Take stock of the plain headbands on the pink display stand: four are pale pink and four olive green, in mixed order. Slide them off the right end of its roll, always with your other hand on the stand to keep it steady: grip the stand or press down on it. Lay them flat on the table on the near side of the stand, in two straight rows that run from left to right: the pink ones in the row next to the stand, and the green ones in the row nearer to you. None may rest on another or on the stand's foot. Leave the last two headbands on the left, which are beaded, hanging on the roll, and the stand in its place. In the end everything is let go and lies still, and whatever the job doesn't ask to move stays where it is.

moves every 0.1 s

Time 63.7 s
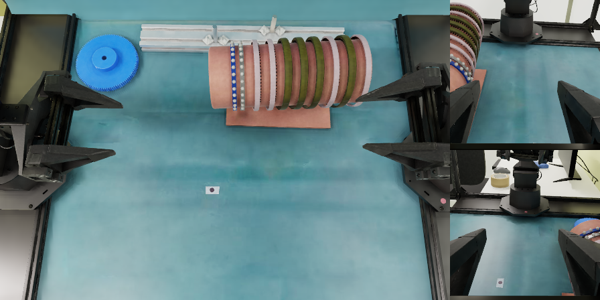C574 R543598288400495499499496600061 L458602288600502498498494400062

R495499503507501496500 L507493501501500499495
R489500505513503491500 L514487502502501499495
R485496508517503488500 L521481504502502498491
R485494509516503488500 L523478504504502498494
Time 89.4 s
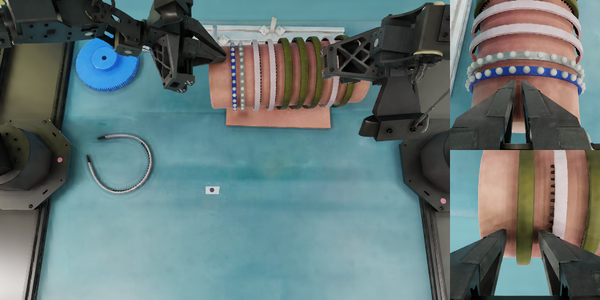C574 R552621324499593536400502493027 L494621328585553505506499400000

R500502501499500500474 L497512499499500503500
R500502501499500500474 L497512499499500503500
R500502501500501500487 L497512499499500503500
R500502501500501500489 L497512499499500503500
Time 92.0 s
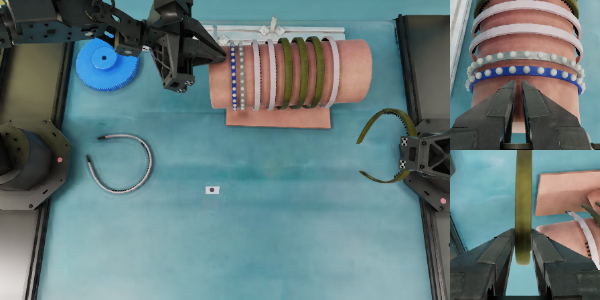C574 R571622285483592534402483498012 L494621328585553505506499400000

R475499475499499507490 L497512499499500503500
R468500475499500509490 L497512499499501503500
R471500478499500508490 L497512498499501503500
R468501481499499509490 L497512499499500503500
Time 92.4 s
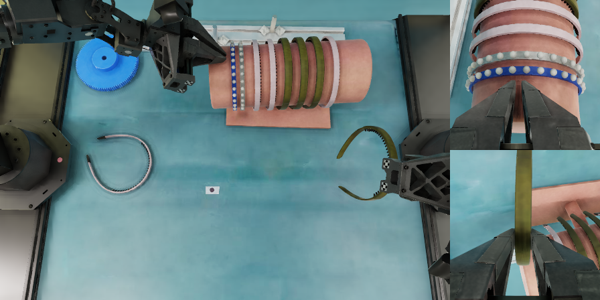C574 R564624279477591534403476499012 L494621328585553505506499400000

R463501483498500510490 L497512500499500503500
R460501484498500510490 L497512499499500503500
R459501485498501510490 L497512499499500503500
R458501487498501510490 L497512499499500503500
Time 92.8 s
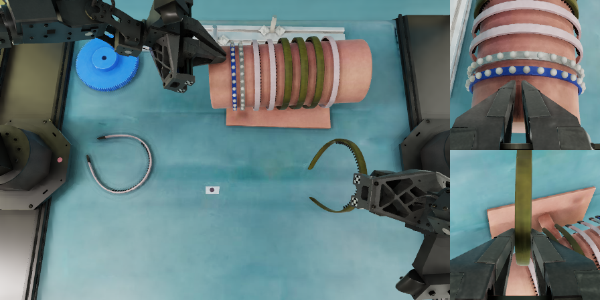C574 R551627273468589533406466499012 L494621328585553505506499400000

R456501487498501511490 L497512499499500503500
R456501487498501511490 L497512499499500503500
R455500487498501511490 L497512499499500503500
R455499487497501511490 L497512499499500503500
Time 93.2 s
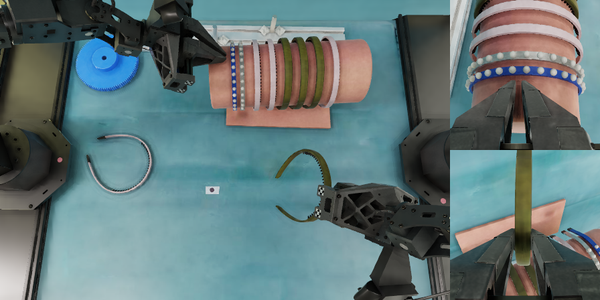C574 R537630269460586532410457501011 L494621328585553505506499400000

R455499487497501511490 L497512499499501503500
R455498487497501512490 L497512499499500503500
R456498486498501512490 L497512499499500503500
R456498487498501512490 L497512499499500503500
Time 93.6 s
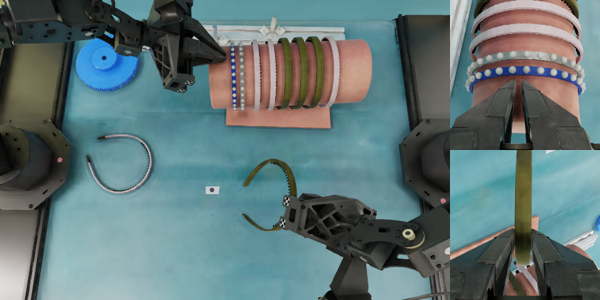C574 R523634265452582531415448503011 L494621328585553505506499400000

R455498486498501512490 L497512499499501503500
R455497487497501511490 L497512499499501503500
R455496487497501511490 L497512499499500503500
R455495487497501512490 L497512499499500503500
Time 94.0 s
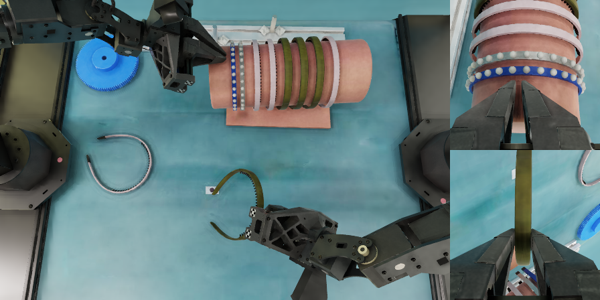C574 R509637261444577531420440505011 L494621328585553505506499400000

R455495487498501512490 L497512499499500503500
R455494487498501512490 L497512499499500503500
R455493486497501513490 L497512499499500503500
R455493486497501513490 L497512499499500503500
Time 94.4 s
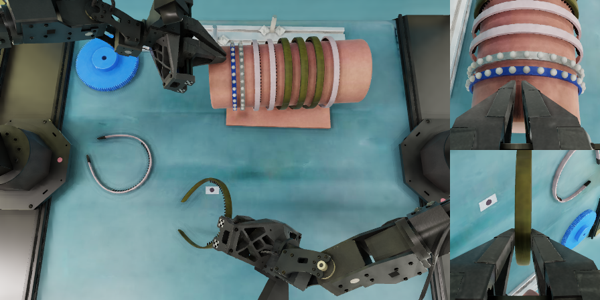C574 R497641258438572531426433507011 L494621328585553505506499400000

R455492487498501512490 L497512499499501503500
R455492487498501512490 L497512499499500503500
R455490487497501513490 L497512499498500503500
R455490487497501513490 L497512499499500503500
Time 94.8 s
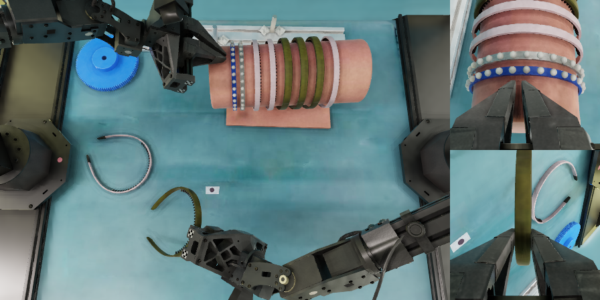C574 R481645253431565531434425509011 L494621328585553505506499400000

R455489487497501513490 L497512499499500503500
R455488487497501513490 L497513499499500504500
R455486486497501513490 L497512499499500503500
R455486487497501513490 L497513499499501503500
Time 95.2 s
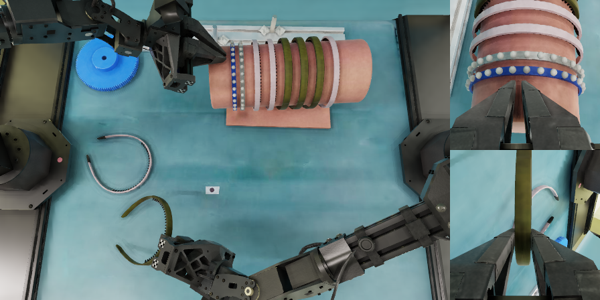C574 R467649249425558531442419511011 L494621328585553505506499400000

R455485487497501513490 L497512499499501503500
R455484487497501514490 L497513499499501503500
R460489489497501513490 L497512500499500503500
R464492492497501511490 L497512500498500503500
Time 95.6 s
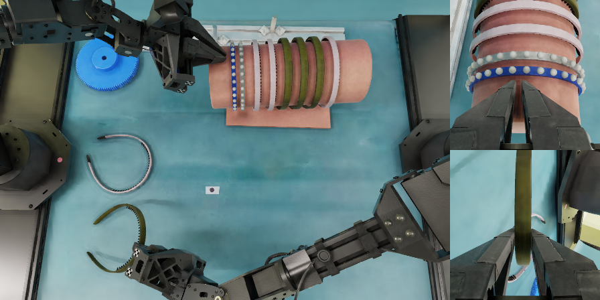C574 R455653246420552531449415512011 L494621328585553505506500400000

R473498496497501508490 L497512499498500503500
R480503499497500506490 L497512499499501503500
R488496500497500505490 L497512499499501503500
R493494499497501504490 L497512499498500503500
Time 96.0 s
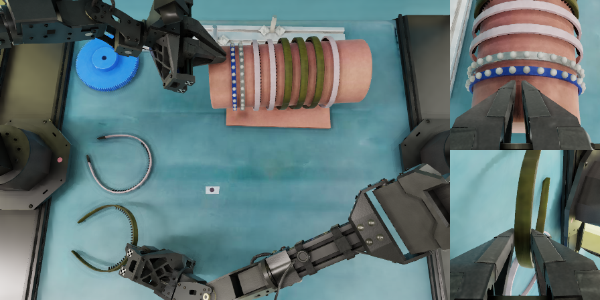C574 R449660245419550530452413512012 L494621328585553505506500400000

R497494498497501503490 L497512499499500503500
R499495497497501503490 L497512499499501503500
R499494496497501503490 L497512499499501503500
R500493496497500502490 L497512499498500503500
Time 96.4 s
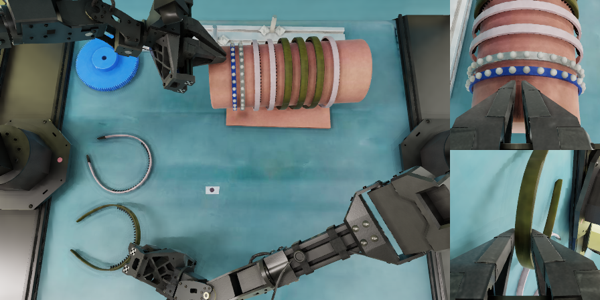C574 R449665245419550530452414514011 L494621328585553505506500400000

R500490496498500502516 L497512499499500503500
R499487496498500502516 L497512499499500503500
R499486496498500502513 L497513499499501504500
R499487496498500502500 L497513499499501504500
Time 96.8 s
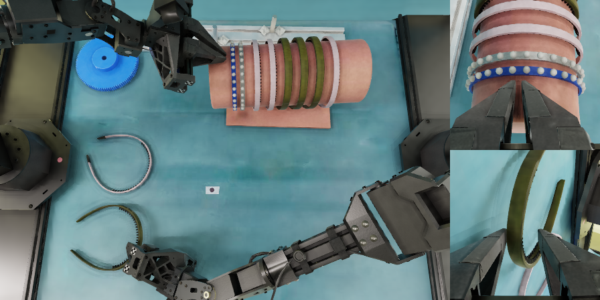C574 R449665245419550530451414514026 L494621328585553505506499400000

R499486496498500502500 L497512499499501503500
R499487496 L497512499499501503500
R499487496 L497512499499501503500
R502490496496500495500 L497513499499500503500
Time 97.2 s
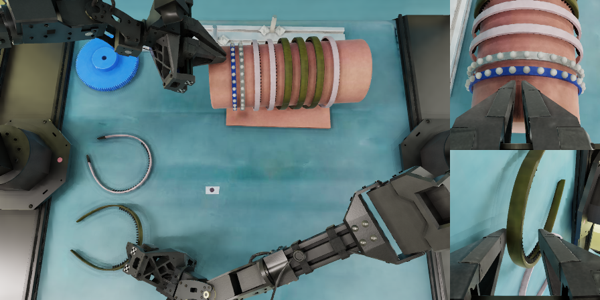C574 R449665245419551530451414514027 L494621328585553505506499400000

R504493495494500489500 L497512499499500503500
R503492494493501490500 L497512499499500503500
R503488493492501492500 L497512499499501503500
R503484492493501493500 L497512499499501503500
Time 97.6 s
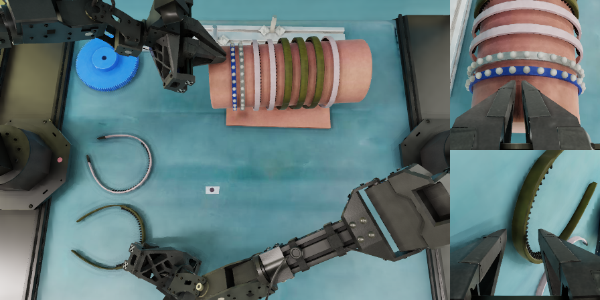C574 R452669245428564528438423517027 L494621328585553505506499400000

R503483491493501492500 L497512499499500503500
R503483492493501493500 L497512499499500503500
R500483493494501498500 L497512499499500503500
R498482494496501501500 L497512499499501503500
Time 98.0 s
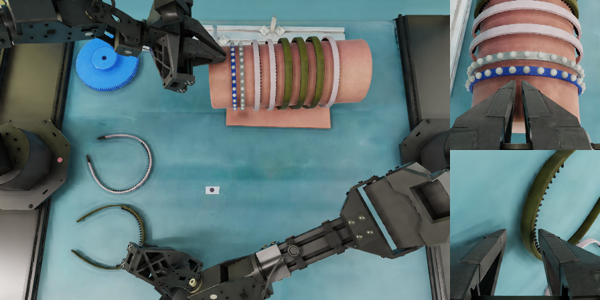C574 R454669245436573526430432521027 L494621328585553505506499400000

R498482494497500502500 L497512499499501503500
R497482494498500503500 L497512499499500503500
R497482494498500503500 L497512499499500503500
R497482494498500503500 L497512499499500503500
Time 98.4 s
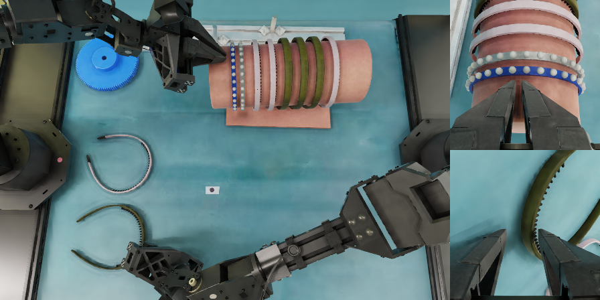C574 R454669245437573526430432521027 L494621328585553505506499400000

R497483495498500503500 L497512499499501503500
R496483495498500503500 L497512499499501503500
R497484496498500503500 L497512499499500503500
R497485496499500503500 L497512499498500503500
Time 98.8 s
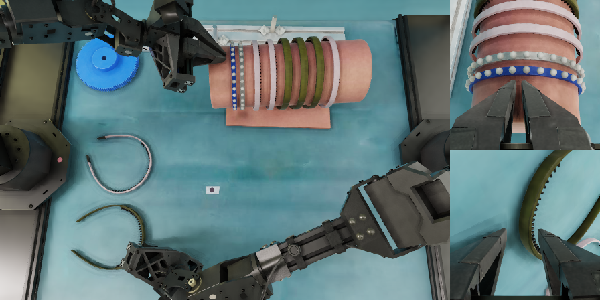C574 R454668244437573525430432523027 L494621328585553505506499400000

R497488497 L497512499499500503500
R498493497 L497512499499500503500
R499496500 L497512499499500503500
L497512499499501503500
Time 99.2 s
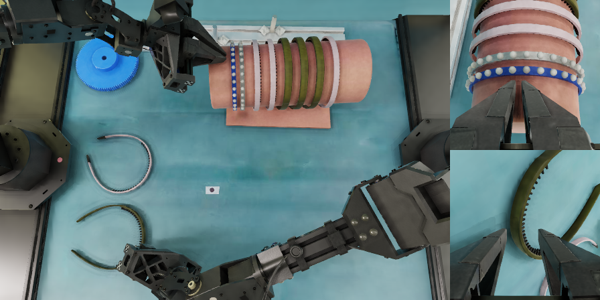C574 R453666243435572524431431523027 L494621328585553505506499400000

L497512499499501503500
L497512499498500503500
L497512499499500503500
R505489500502498493500 L497512499499500503500
R510478500504496486500 L497512499499500503500
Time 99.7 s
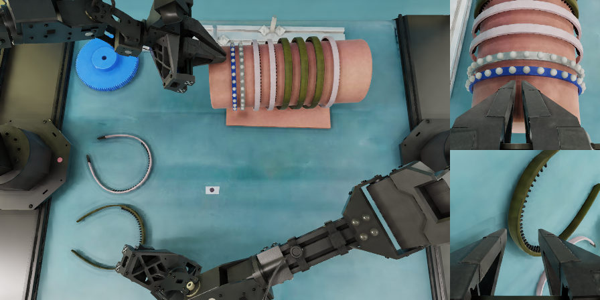C574 R454663243438575525428434520027 L494621328585553505506500400000

R519478507503496485500 L497512499499501503500
R525484514502497488500 L497512499499501503500
R530492521502498489500 L497512499499500503500
R533499527503498489500 L497512499499500503500
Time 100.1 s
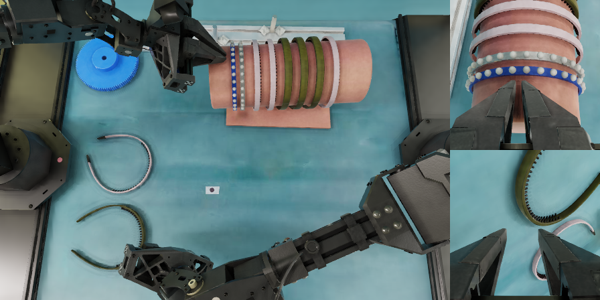C574 R462655246448581525419443514027 L494621328585553505506500400000

R535501530503498488500 L497512499498500503500
R535501530503498489500 L497512499498500503500
R536502529503498489500 L497512499499500503500
R536504528503498488500 L497512499499500503500
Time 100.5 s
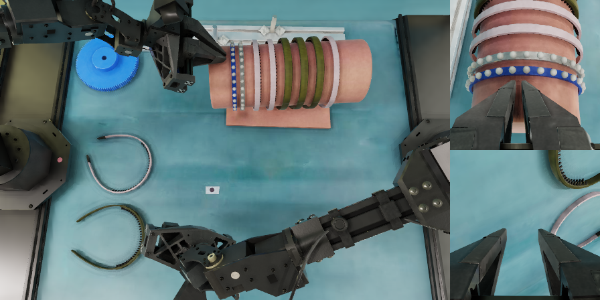C574 R473652255456586526413452510027 L494621328585553505506500400000

R537504528503498488500 L497512499499500503500
R537505528503498488500 L497512499499501503500
R537505528503497488500 L497512499498500503500
R538506528503497487500 L497512499499500503500
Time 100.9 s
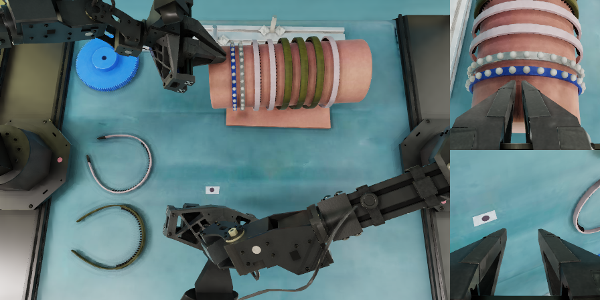C574 R485649264464589527408462505027 L494621328585553505506500400000

R538506528503498487500 L497512499499500503500
R538507528503498487500 L497512499499500503500
R538506528503498488500 L497512499499501503500
R539506528503498487500 L497512499499501503500
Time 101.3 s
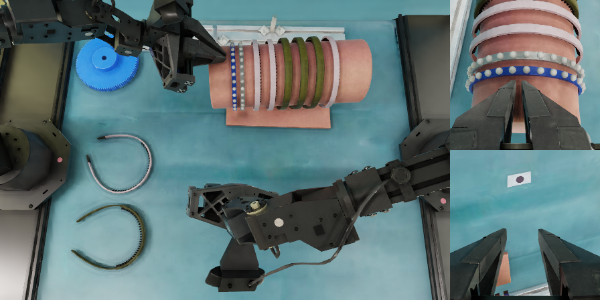C574 R496646272473592529404472501027 L494621328585553505506500400000

R539505529503498487500 L497512499498500503500
R539503529503498488500 L497512499499500503500
R529507521502499490500 L497512499499500503500
R528505521502499491500 L497512499499500503500
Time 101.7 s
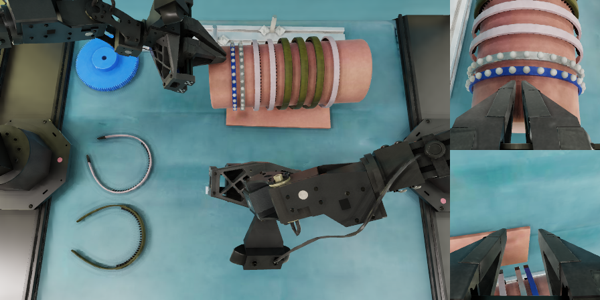C574 R505643280480593531402479498027 L494621328585553505506500400000

R531503524502499490500 L497512499499501503500
R528503523502499491500 L497512499498500503500
R529502524501500491500 L497512499499500503500
R531500525501499491500 L497512499499501503500
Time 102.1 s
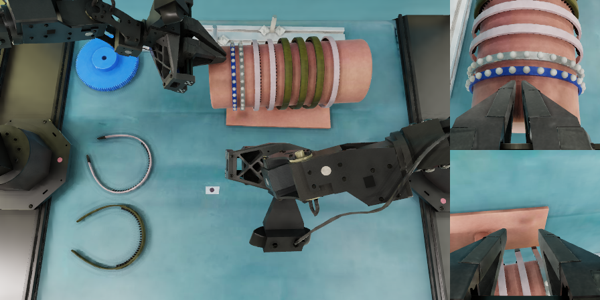C574 R513638287484593532401484497027 L494621328585553505506499400000

R529500524501499491500 L497512499499500503500
R534495529502499491500 L497512499499500503500
R539492533502499489500 L497512499499500503500
R543486539502499490500 L497512499499501503500
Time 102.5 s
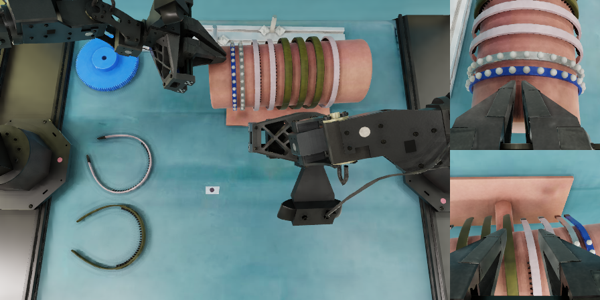C574 R522631296487593534401488495027 L494621328585553505506499400000

R544483541501500490500 L497512499499501503500
R544482541501500490500 L497512499499500503500
R544482541501500489500 L497512499498500503500
R543482540501499489500 L497512499499500503500
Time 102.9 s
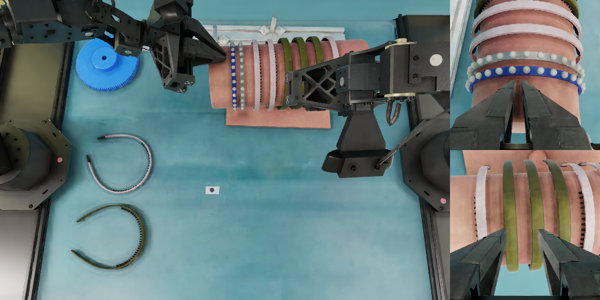C574 R536618311491593536400493494027 L494621328585553505506500400000

R542482540500499490500 L497512499499500503500
R528496526499500491500 L497512499499500503500
R513507512499501493500 L497512499499501503500
R501514501498499493500 L497512499498500503500
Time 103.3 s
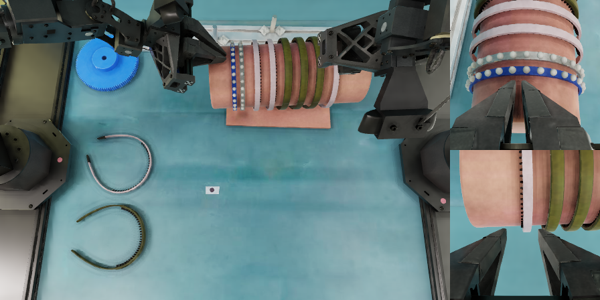C574 R546610321494593537400496495027 L494621328585553505506500400000

R499516500498499493500 L497512499498500503500
R499516500498499494500 L497512499499500503500
R499515500499499494500 L497512499499500503500
R500513500499499494500 L497512499499500503500
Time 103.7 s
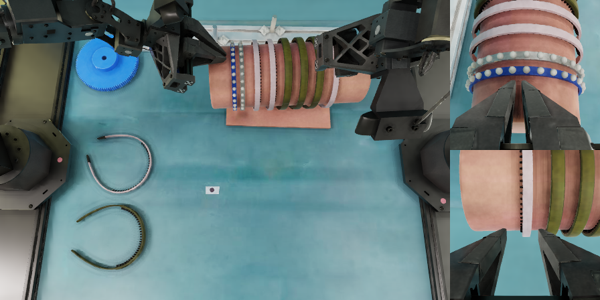C574 R546612321497593536400499494027 L494621328585553505506500400000

R500509500499500496500 L497512499499501503500
R501506500 L497512499499501503500
R501503500 L497512499498500503500
L497512499498500503500
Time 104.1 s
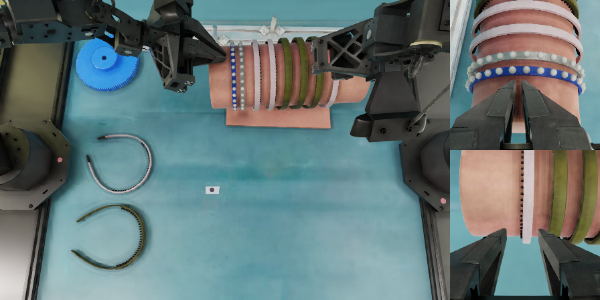C574 R546614321499593536400501494027 L494621328585553505506500400000

L497512499499500503500
L497512499499500503500
L497512499499500503500
R500509503 L497512499498500503500
R499518506 L497512499498500503500
R499523508 L497512499499500503500
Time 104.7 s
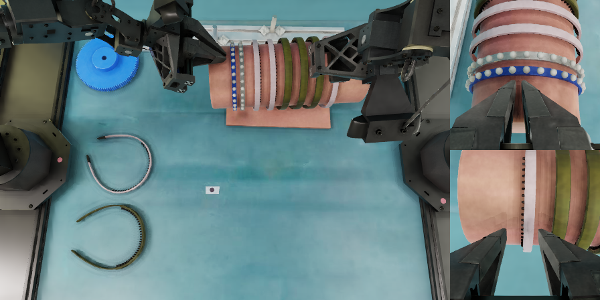C574 R546618322500593535400502493027 L494621328585553505506499400000

R499524509 L497512499499500503500
R500515506 L497512499499500503500
R499506504 L497512499499500503500
R500502502 L497512499499501503500
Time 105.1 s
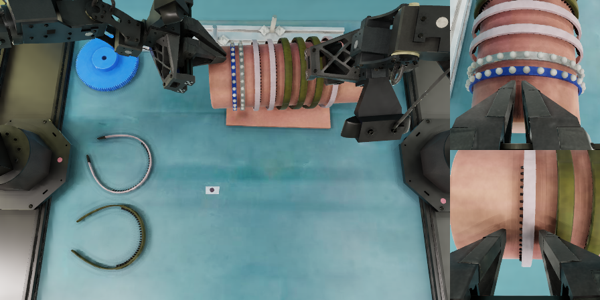C574 R546622323499594535400502493027 L494621328585553505506500400000

R500502502 L497512499499501503500
R500502502 L497512499499500503500
R500502502 L497512499498500503500
R500502502501500500473 L497512499499500503500
R500502502501500500473 L497512499499500503500
R500502502501500500486 L497512499499500503500
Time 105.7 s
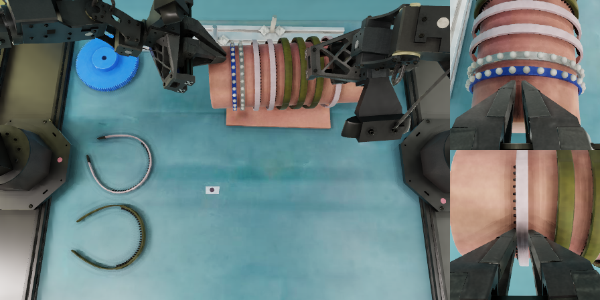C574 R546622323499593536400501493008 L494621328585553505506500400000

R499502501500500500493 L497512499499501503500
R500502501500501500493 L497512499499501503500
R500502501500501500493 L497512499498500503500
R508499501 L497512499498500503500
R515495501 L497512499499500503500
R529496502 L497512499499500503500
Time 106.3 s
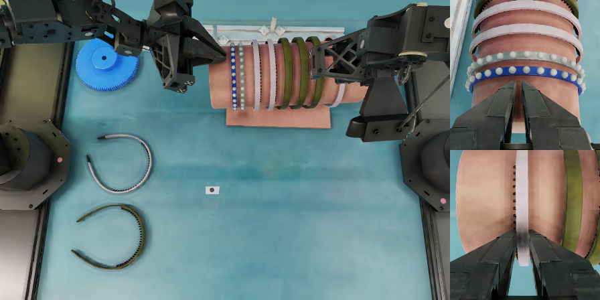C574 R549622324499593536400501493008 L494621328585553505506500400000

R537496503 L497512499499500503500
R541497502 L497512499498500503500
R542497502 L497512499499501503500
R539497498 L497512499499501503500
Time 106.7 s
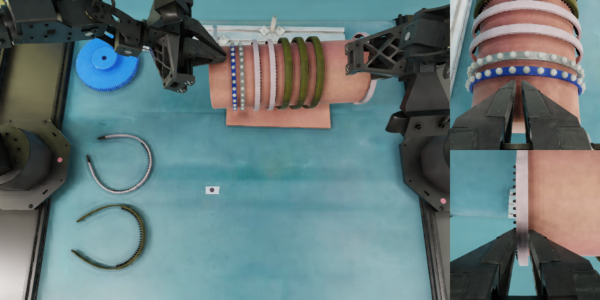C574 R563621325499593536400502494008 L494621328585553505506500400000

R536498495 L497512499499500503500
R528498485500500501493 L497512499499500503500
R521498478500500502493 L497512499499500503500
R512499468500501503493 L497512498498501503500
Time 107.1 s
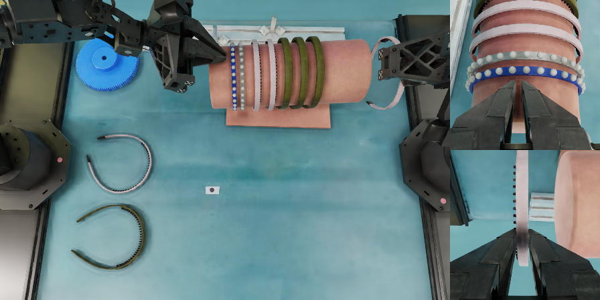C574 R572620322498593536400500496008 L494621328585553505506500400000

R506499461500500504493 L497512499499501503500
R503499458501500504493 L497512499499500503500
R503499458501500503493 L497512499498500503500
R502499458501500503493 L497512499499500503500
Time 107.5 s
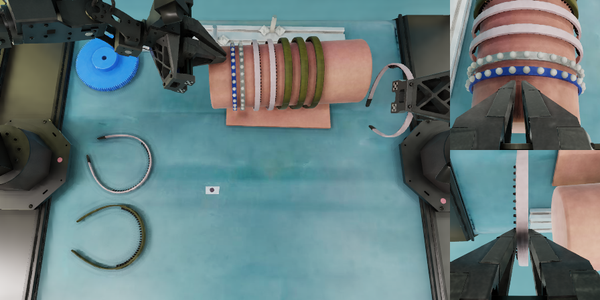C574 R574620306493593537400493499008 L494621328585553505506499400000

R502499459501500504493 L497512499499500503500
R499500462501500504493 L497512499499500503500
R497500465501501505493 L497512499499501503500
R492502469501502505493 L497512499499501503500
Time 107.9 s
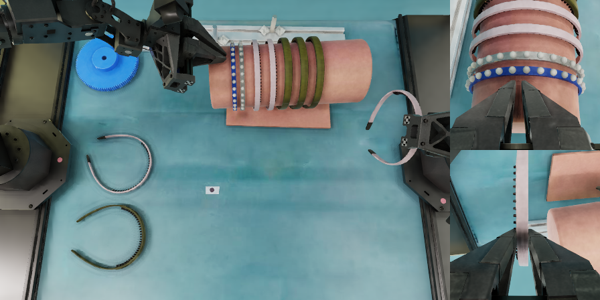C574 R574620294489592537401487502008 L494621328585553505506499400000

R488502471501502506493 L497512499499500503500
R483502474501502507493 L497512499499500503500
R479502476501502509493 L497512499498500503500
R474502480501503510493 L497512499499501503500
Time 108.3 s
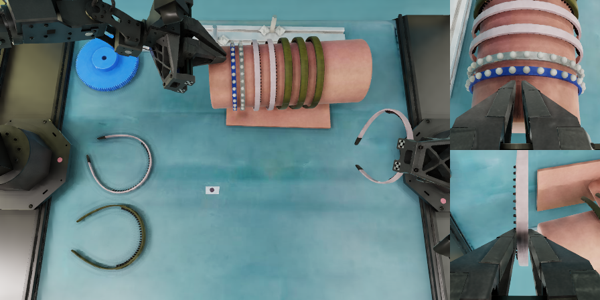C574 R571623286483590539402479506008 L494621328585553505506499400000

R471503482501503511493 L497512499499500503500
R467504486501504512493 L497512499499500503500
R464504488501504512493 L497512499499500503500
R460505491501504513493 L497512499498500503500
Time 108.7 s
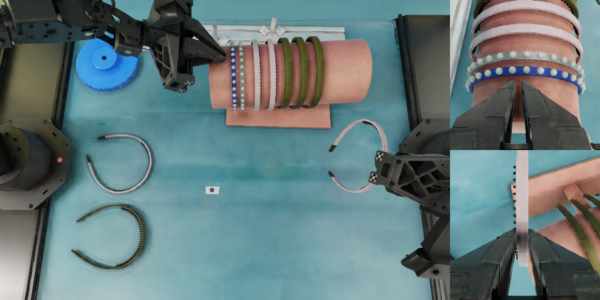C574 R559626281473587542407466511008 L494621328585553505506499400000

R457506494501505514493 L497512499499501503500
R455506497501506515493 L497512499499500503500
R455505498501506515493 L497512499499500503500
R455505498501505515493 L497512499499500503500
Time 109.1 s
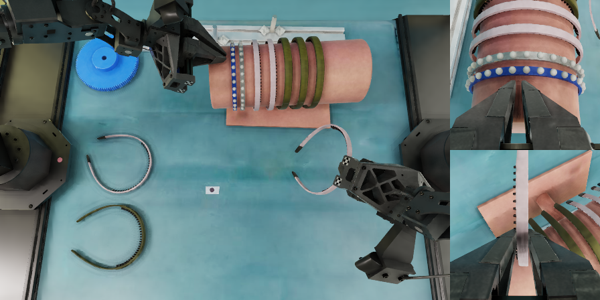C574 R545631280464581546414452517008 L494621328585553505506499400000

R455504497500505515493 L497512499499501503500
R455504498501505515493 L497512499499501503500
R455504498501506515493 L497512499499500503500
R454504498501506515493 L497512499498500503500
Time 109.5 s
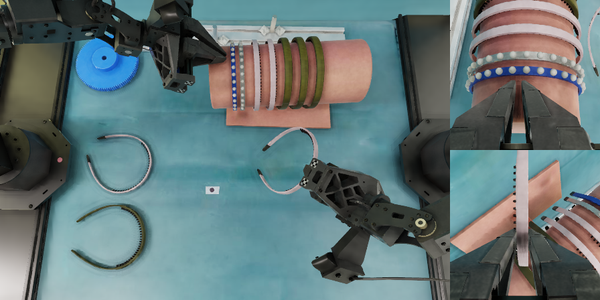C574 R531636280455574550424439523008 L494621328585553505506500400000

R454503497501505515493 L497512499498500503500
R454503498501505515493 L497512499499500503500
R455503498501505515493 L497512499499500503500
R454502497501505516493 L497512499499500503500
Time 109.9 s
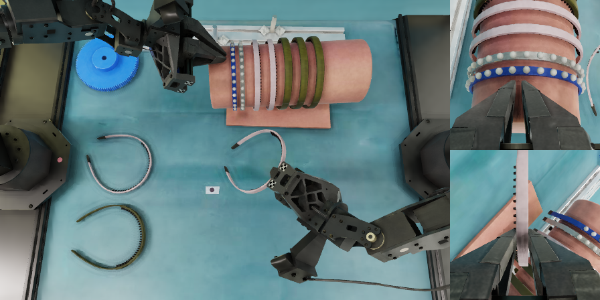C574 R517641279448566555436428527008 L494621328585553505506500400000

R454501497501505516493 L497512499498500503500
R455501497501505516493 L497512499499501503500
R454500498501505516493 L497512499499500503500
R454500499501506516493 L497512499499500503500
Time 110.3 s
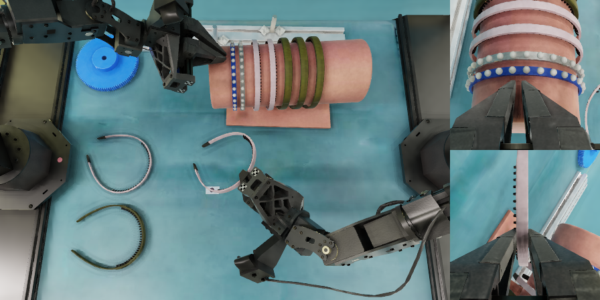C574 R503646279443557559450419530008 L494621328585553505506499400000

R455500498501506516493 L497512499498500503500
R460503500501505514493 L497512499499500503500
R464506501501504512493 L497512499499500503500
R474512503500502509494 L497512499499500503500
